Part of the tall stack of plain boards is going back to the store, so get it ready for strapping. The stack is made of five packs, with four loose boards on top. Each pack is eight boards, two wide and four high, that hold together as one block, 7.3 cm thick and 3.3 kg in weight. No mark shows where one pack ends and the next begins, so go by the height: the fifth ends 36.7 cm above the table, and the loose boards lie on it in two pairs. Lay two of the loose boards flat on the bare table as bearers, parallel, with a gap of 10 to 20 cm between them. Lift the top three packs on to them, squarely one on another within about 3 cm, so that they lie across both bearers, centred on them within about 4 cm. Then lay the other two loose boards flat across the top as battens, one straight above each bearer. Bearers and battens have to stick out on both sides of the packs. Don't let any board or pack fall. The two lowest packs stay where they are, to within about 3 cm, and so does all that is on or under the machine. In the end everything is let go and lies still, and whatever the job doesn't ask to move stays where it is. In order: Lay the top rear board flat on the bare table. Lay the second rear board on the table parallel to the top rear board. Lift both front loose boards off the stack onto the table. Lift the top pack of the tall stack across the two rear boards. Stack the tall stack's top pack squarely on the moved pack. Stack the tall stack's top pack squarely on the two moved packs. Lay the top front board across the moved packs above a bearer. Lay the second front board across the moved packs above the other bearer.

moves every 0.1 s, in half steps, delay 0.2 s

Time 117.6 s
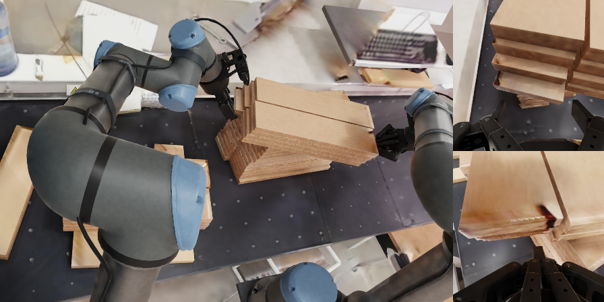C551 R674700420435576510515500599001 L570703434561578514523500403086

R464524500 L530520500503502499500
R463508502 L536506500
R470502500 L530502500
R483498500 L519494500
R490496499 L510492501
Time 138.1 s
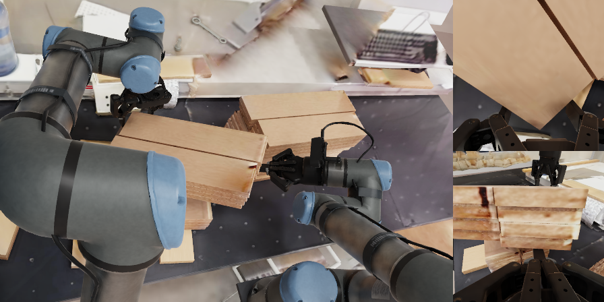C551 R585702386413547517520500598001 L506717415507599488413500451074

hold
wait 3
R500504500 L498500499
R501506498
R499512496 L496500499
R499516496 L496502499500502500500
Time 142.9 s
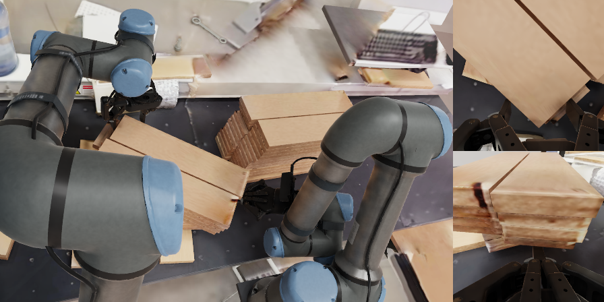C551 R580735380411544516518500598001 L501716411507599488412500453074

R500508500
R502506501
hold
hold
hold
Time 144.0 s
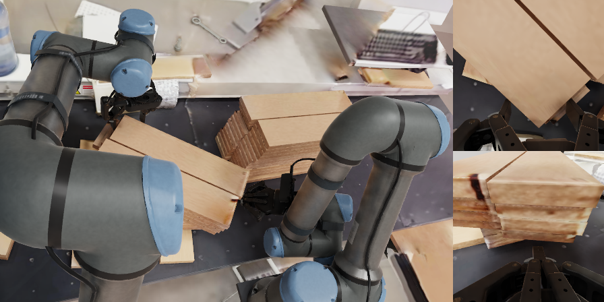C551 R582737380412544515517500599001 L501716411507599488412500453074

R539486509499508491499
R550470520498518482514 L499502502
R553462525496524480505 L499502504
R551450530493532477509
R545450530491536476500
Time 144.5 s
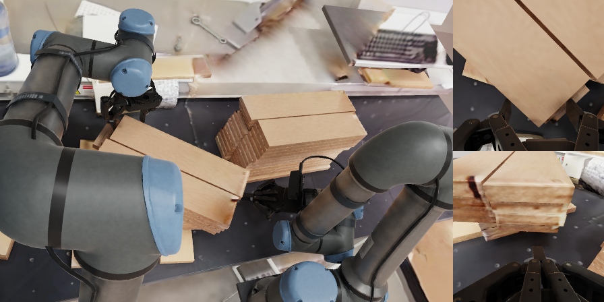C551 R591732383418553522526500597012 L501716411507599488412500453074

R534448531490538475508
R527448531490538475506
R516448527487536476511
R511450523485538476507
R499454515483536477514
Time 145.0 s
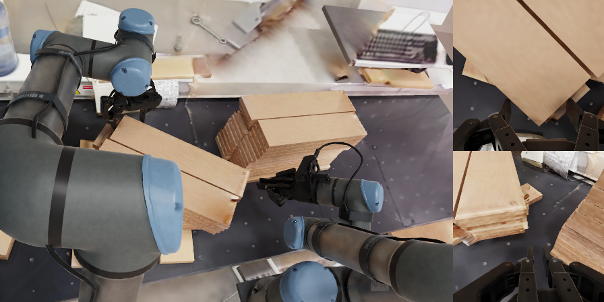C551 R598721390438569538552500585016 L501717412507599488412500453074

R493456508482534479508
R480462497481530481515
R472464488481528481508
R462470474481524481514
R461472467481522481508
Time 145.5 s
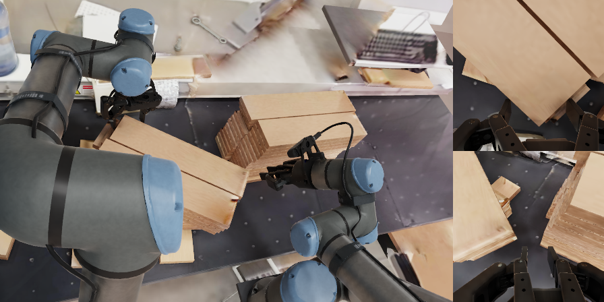C551 R596712391462583539572501569036 L501717412507599488412500453074

R458478451481518483512
R456480443480516485506
R453484429479514486509
R453484422479514486500
R452486412479512486507
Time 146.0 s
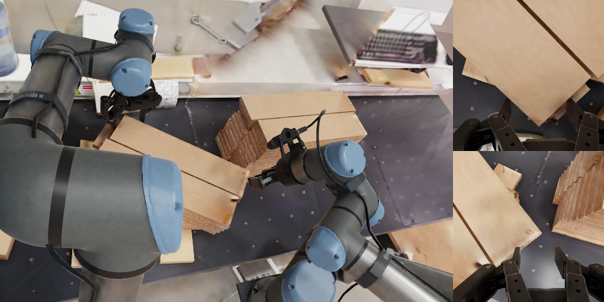C551 R587707380479593530582500558049 L501717412507599488412500453074

R452488405479512486500
R451496398479510486505
R449500396479510486500
R457512411481508489500
R462522426484506490500
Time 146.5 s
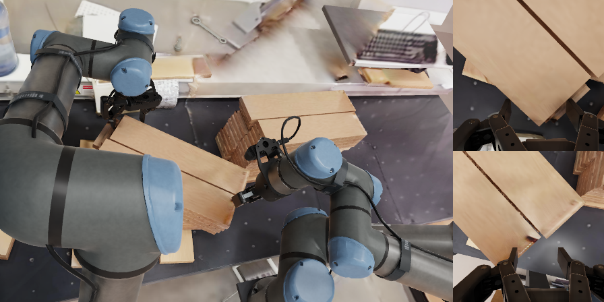C551 R576705359491598515586500550058 L501717412507599488412500453074

R477542456489504494500
R484556473495502496500
R494554492
R497542497
R500522500
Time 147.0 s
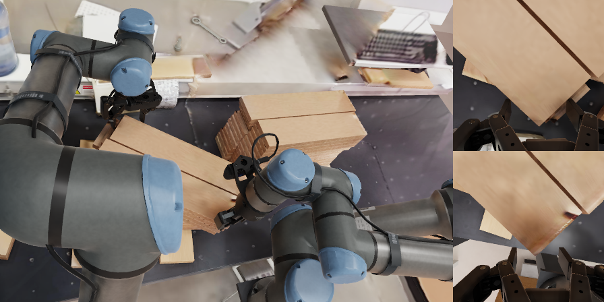C551 R571714348496600508588500547058 L501717412507599488412500453074

R500510500
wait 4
R499500504 L497500501
R495500507 L494500500
R493500514 L491500501
R490498516 L489500501
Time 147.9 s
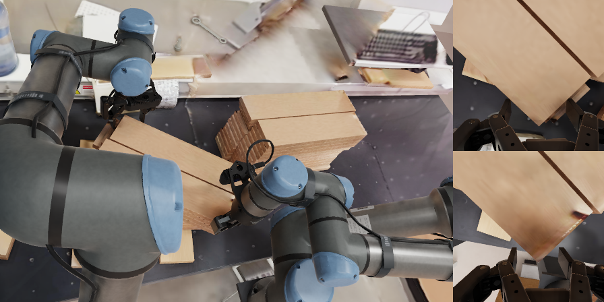C551 R570717349496600508588500547058 L500717412507599488412500453074

R491498514498498499500 L486500497498498499500
R492498506 L484500492
R492500504498494499500 L480500485500492500500
R492498504499490502500 L476500479500490500500
R490498505499488502500 L469498472500488500500
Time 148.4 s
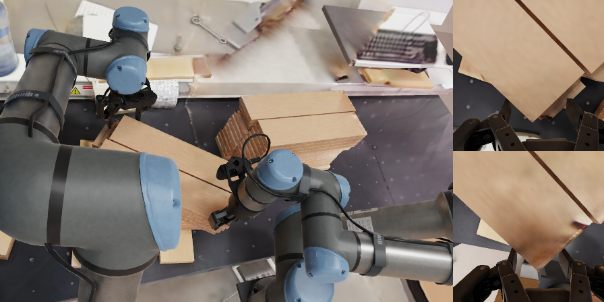C551 R569717351497600507587500548058 L497717411507599488412500452075

R490498505501486503500 L468498470500488500500
R490498505500486500500 L467498467500486500500
R491498507500486500500 L468498470500486500500
R491498507500486500500 L468498470500486500500
R490498509501486503500 L471498469500486500500
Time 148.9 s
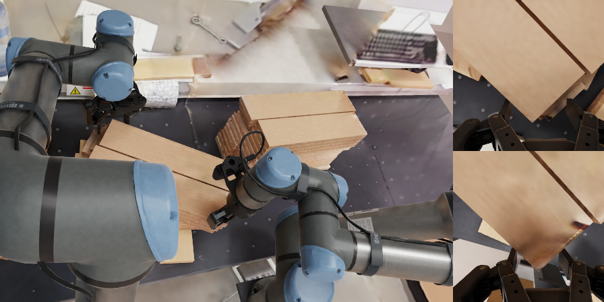C551 R567717352496600507582500557058 L490717405508599488418500443074

R492498510501486503500 L471498469500486500500
R494498513500486500500 L473500469500486500500
R494500513500486500500 L474500470500486500500
R494498513500486500500 L476500471500486500500
R495498515499486502500 L478498471500486500500
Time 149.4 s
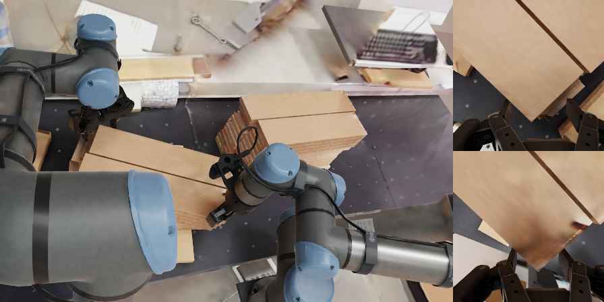C551 R566717354495600506575500566058 L483717399509599489425500434074

R497498516500486500500 L482498473500486500500
R497498516500488500500 L484498473500486500500
R497498516500488500500 L485500476500488500500
R500498519499488502500 L487500476500488500500
R500498519499488502500 L491500478500488500500
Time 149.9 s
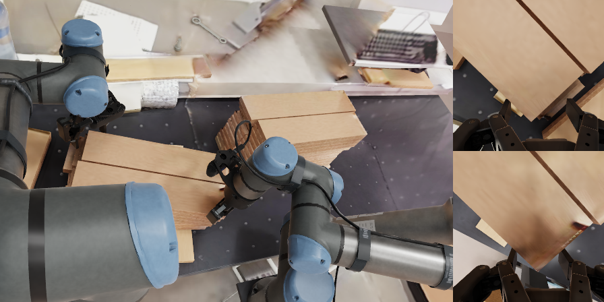C551 R566717357494600506568500573058 L479717393510599490432500427074

R502498520501488503500 L495498479500488500500
R502498518502488501500 L496498482500488500500
R504498518502490501500 L497500484500490500500
R503498516500492500500 L496500486500490500500
R502498513 L498500489500494500500
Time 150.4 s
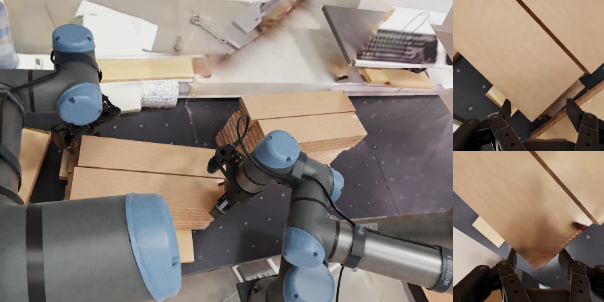C551 R566717361493600505561500579058 L477717389511599491439500421074

R501498511500494500500 L499498491
R500498506 L502500494
R499498504 L501500496
hold
hold
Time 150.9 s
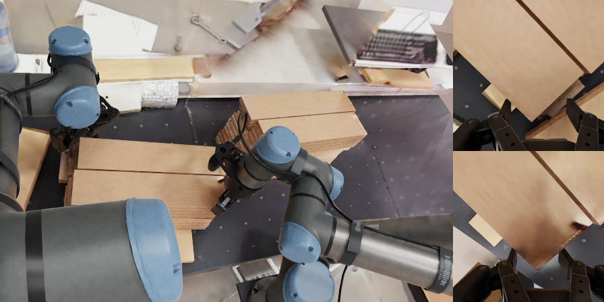C551 R567717363493600505558500582058 L476717388511599492441500419074

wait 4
R504498499 L495500507
R508498494 L490500516
R513488494 L488490517500498500500
R513480494 L491480514
R525454507500498500500 L504462512500492500495
R536438517500494500500 L516450516500486500495
R553428544499486502500 L545452518500476500494
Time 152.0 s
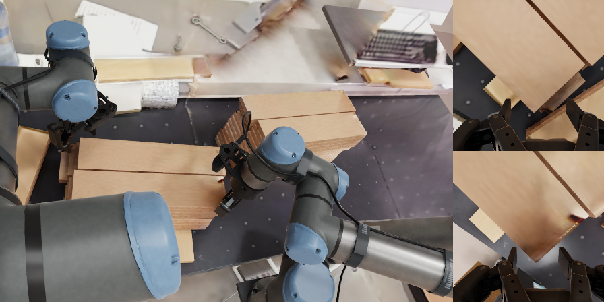C551 R570713362494600505558500582058 L475714390511599491442500419074

R561434561499482502500 L564460516502470501500
R569442581499478502500 L586474513502464501500
R570450584500478500500 L593478511502460501500
R572458591500474500500 L600484511501458498500
R574462593500474500500 L602484512501458498500
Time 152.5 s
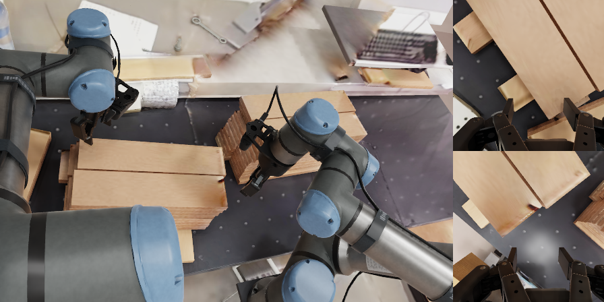C551 R583699376492600503546501589058 L489706393513599494463499407068

R578466599500472500500 L604486511500460500500
R580468600500470500500 L606486511500458500500
R583474603500466500500 L608484512500458500494
R584476605500464500500 L607482514502456501494
R587482609500462500500 L612480513502456501493
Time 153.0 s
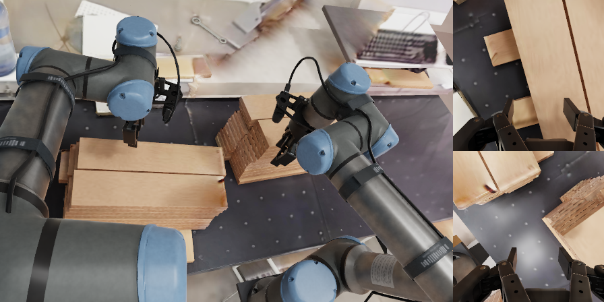C551 R601692397492600502525500597058 L512703396514599499495499400068

R591482610502460501500 L612482513500456500500
R593490611500458500500 L614482512500456500500
R594494613500454500500 L614484512500456500500
R593502615499450502500 L614486512502454501500
R593504615499448502500 L614488512501454498500
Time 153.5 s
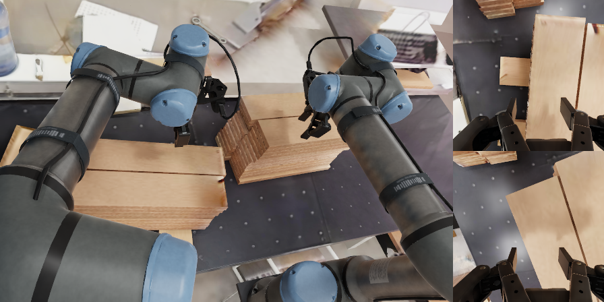C551 R621688422492600499493500600058 L537699398513599504529500404061

R593508615499446502495 L614490512500454500500
R593510615500444500495 L615490510500456500500
R595514616500442500495 L615488510500456500494
R596514614500440500500 L615488510500456500494
R596510614500440500500 L615486510500454500492
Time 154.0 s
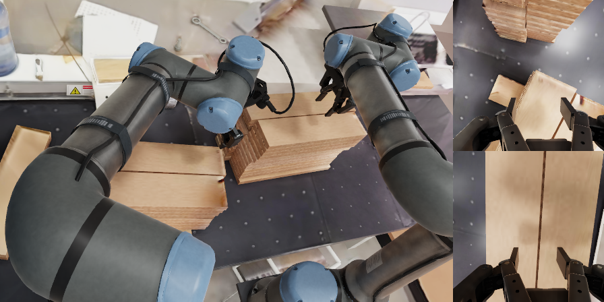C551 R642690448492600495452500588053 L563696401511599508561500420061

R597506612499438502500 L615484510500454500500
R593502604499442502500 L609484508500456500500
R589502597497444501500 L603484508500458500500
R572510574498456499500 L585496506500466500500
R558518558498464499500 L568506507500472500500
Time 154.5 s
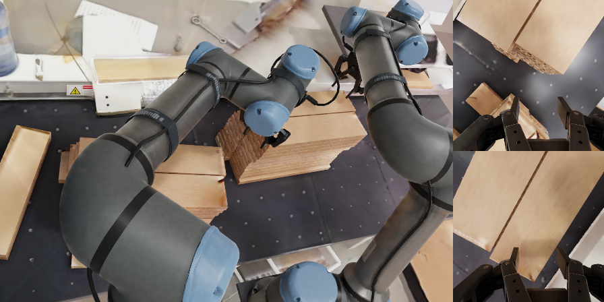C551 R663691472494599492418500557053 L587692403508599512584500446053

R534526531499478502500 L540520506500484500500
R519528517499488502500 L524524504500492500500
R506520502 L510518501
R504512501 L506510500
hold
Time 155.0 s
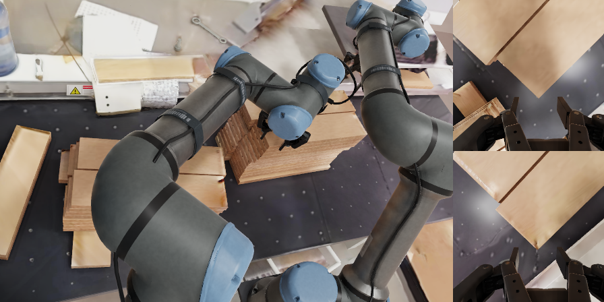C551 R670696480495599490409500542053 L597695404506599513590500457053

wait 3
R502502501 L501506503
R501506498 L501510503
R499516497 L499522504
R496528494 L498530506
R491526489 L497532509
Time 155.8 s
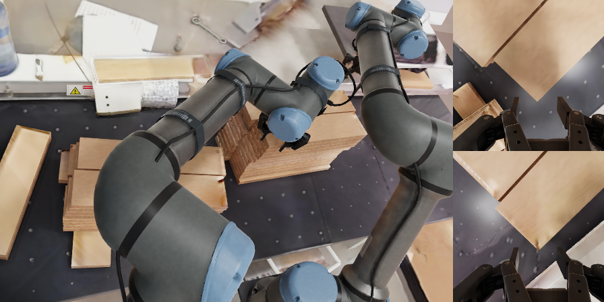C551 R671697480495599490409500542053 L597697404506599513590500457053

R489524483 L498528512
R489514483 L496520511
R492506487 L496512511
R496498486501504498500 L490504509500502500500
R503498484501508498500 L488502511500506500500
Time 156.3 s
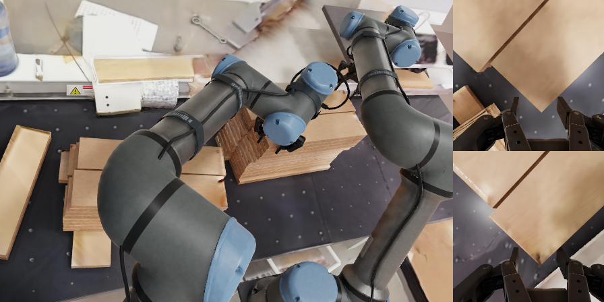C551 R669703477495599490409500542053 L597702407506599513590500457053

R507498475500512500500 L479500512500512500500
R510498470500514500500 L474498514500516500500
R509498461500518500500 L468498512500518500500
R507498460500518500500 L468496512500516500500
R504498459500518500500 L464496511500516500500
